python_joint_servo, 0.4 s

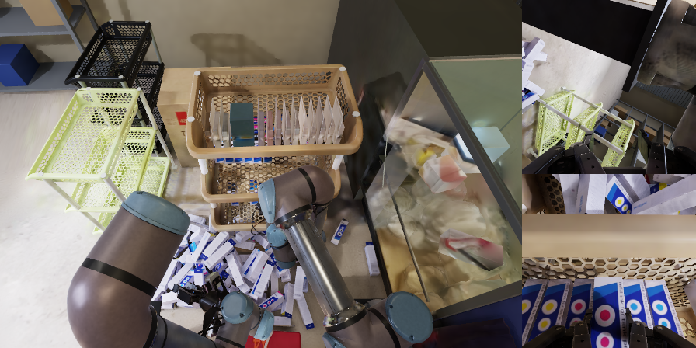R joints 116 -14 110 -235 -109 16, 543 -77 -196, 79 1 -62, -2 100 -1, 41. L joints -19 -65 133 -83 -84 -113, 118 238 37, 41 87 -27, -29 41 87, 60. Camera -114 -22 1028, 56 0 -83, -1 -100 -1
right.servo_j([2.017, -0.243, 1.925, -4.101, -1.904, 0.280])
right.gripper.move(0.041)
left.servo_j([-0.337, -1.136, 2.317, -1.457, -1.475, -1.979])
left.gripper.move(0.060)

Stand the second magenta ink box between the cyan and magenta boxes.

right.servo_j([1.992, -0.223, 1.860, -4.027, -1.875, 0.276])
right.gripper.move(0.000)
left.gripper.move(0.059)
